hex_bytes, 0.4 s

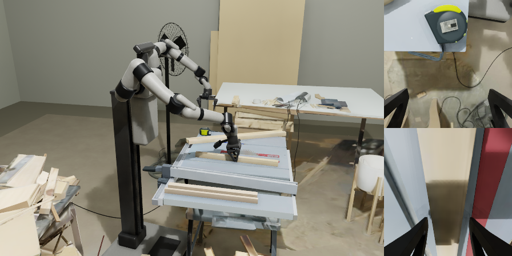R 243 800 1717, 21 98 -5, 26 -1 96, 45. L 101 665 2203, -3 99 -17, -98 0 21, 89. Camera 819, 0 34 94, 100 0 0

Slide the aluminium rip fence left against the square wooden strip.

7DC7CA5CD803835875FF0800800800800800800000
